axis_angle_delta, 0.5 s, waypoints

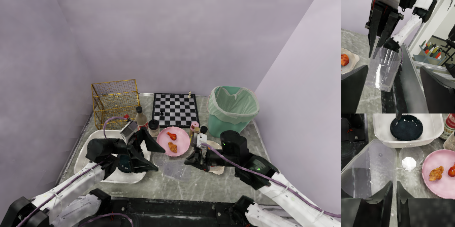R 149 -50 244, 14 91 -39, 99 -15 0, 5. L 134 62 304, -11 -98 19, -90 18 40, 85. Camera -75 20 809, 63 1 -77, 4 -100 3

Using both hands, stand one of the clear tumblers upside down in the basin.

right position: 0.6 -1.0 5.4; rotation: 0.95 -0.29 0.12 21.9; gripper: 0.0
left position: 0.8 -0.6 0.4; rotation: -0.69 -0.50 0.52 4.4; gripper: 8.5
